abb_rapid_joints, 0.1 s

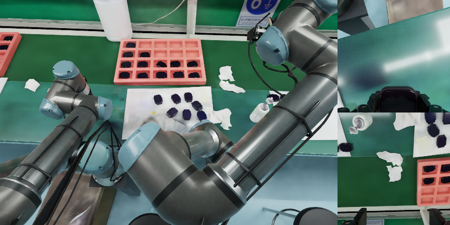R joints 44 -127 110 -95 -70 -40, 372 -323 427, 49 -1 -87, 4 100 1, 88. L joints 81 -122 148 -116 -90 8, 243 355 91, 0 0 -100, 29 96 0, 61. Camera -185 -14 930, 47 2 -88, 4 -100 0
T_ROB_R: MoveAbsJ [43.7,-127.2,110.2,-94.7,-69.6,-40.2], vmax, fine, tool0;
T_ROB_R: g_MoveTo 87.6;
T_ROB_L: MoveAbsJ [80.9,-122.5,148.1,-115.8,-90.2,7.9], vmax, fine, tool0;
T_ROB_L: g_MoveTo 61.1;

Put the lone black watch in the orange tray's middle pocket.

T_ROB_L: MoveAbsJ [78.2,-111.4,137.4,-116.1,-90.2,2.0], vmax, fine, tool0;
T_ROB_L: g_MoveTo 21.3;
